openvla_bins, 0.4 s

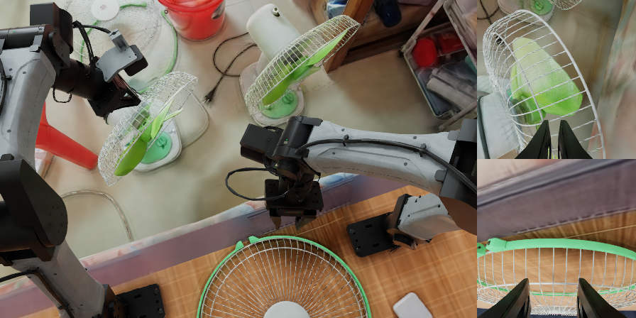R 96 126 745, -5 74 68, 100 4 2, 38. L -210 -121 754, 51 13 85, 55 71 -44, 9. Camera 817, 0 -24 -97

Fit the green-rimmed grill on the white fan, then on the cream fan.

128 128 128 128 128 128 96 128 128 128 129 128 128 22
